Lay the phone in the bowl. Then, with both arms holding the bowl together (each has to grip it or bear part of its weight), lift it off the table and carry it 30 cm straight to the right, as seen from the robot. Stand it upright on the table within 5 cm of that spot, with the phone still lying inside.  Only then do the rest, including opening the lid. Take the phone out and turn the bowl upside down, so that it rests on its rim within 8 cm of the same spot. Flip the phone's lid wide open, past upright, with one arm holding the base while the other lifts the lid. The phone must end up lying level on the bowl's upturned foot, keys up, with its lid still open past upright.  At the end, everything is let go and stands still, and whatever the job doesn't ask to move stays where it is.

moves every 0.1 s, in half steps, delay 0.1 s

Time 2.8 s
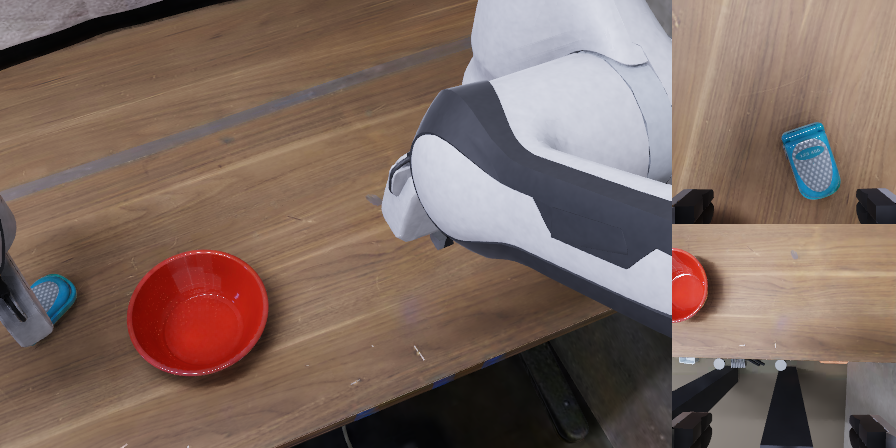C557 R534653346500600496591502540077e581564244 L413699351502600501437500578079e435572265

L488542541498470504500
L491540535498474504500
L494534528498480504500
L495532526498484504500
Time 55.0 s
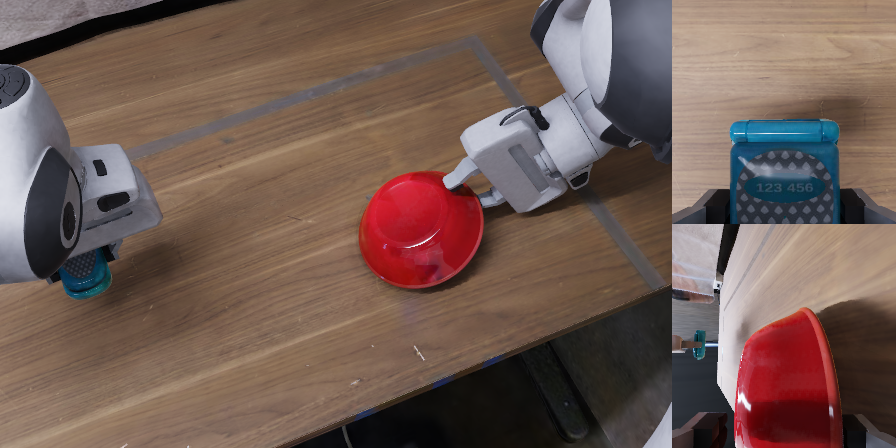C557 R537707391419553475549585519065e563584333 L430698360500600500590500543052e441574269

R505524478504496467509
R507524479504496467506
R509526480504496467500
R515524481503496469500
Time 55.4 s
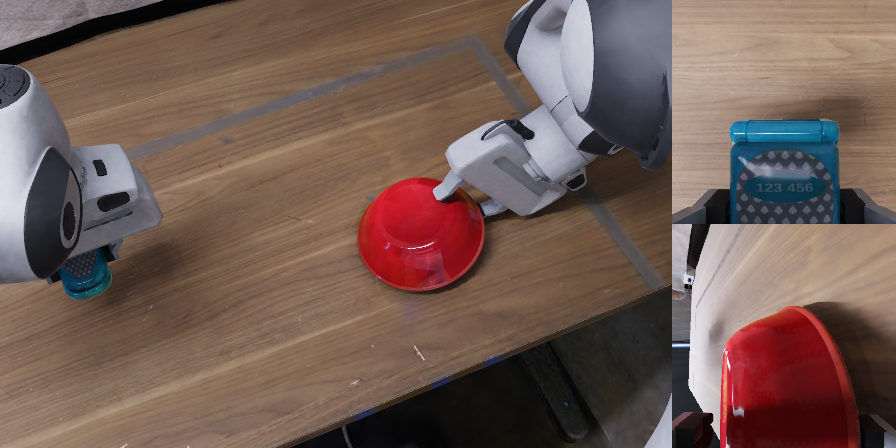C557 R537712391426564478560577522076e560583332 L430698360500600500590500543052e441574269

R517522481504496471500
R520512485503496475500
R520506485502496477500
R523498488499496482500
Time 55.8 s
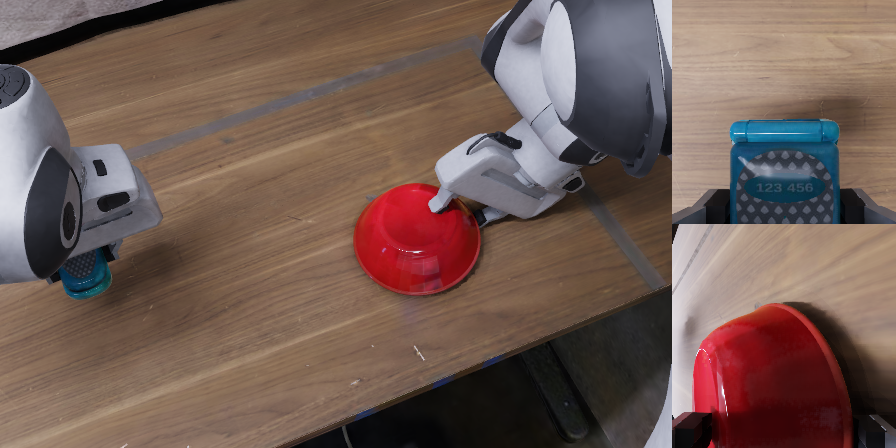C557 R538717390434572480568569524077e557583331 L430698360500600500590500543052e441574269

R525494489499496487500
R538492493498498490500 L523500504500514500500
R547492497498498490500 L546500510500526500500
R547492497503492497500 L573500518500538500500
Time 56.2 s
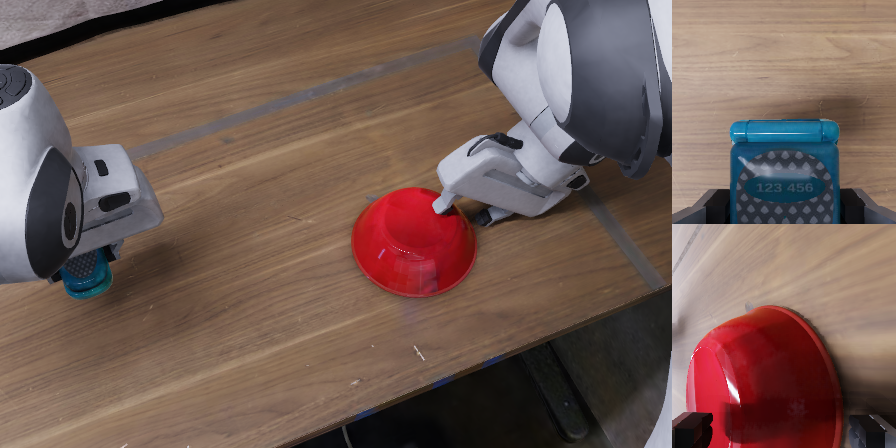C557 R540717391437575481571566525077e556583331 L431698360500600500591500541052e441574269

R544490500509488504500 L590500523500544500500
R536490499514484508500 L584500523499542497500
R527486499518480515500 L582502526499544497500
R518484499522478519500 L581502530499546497500
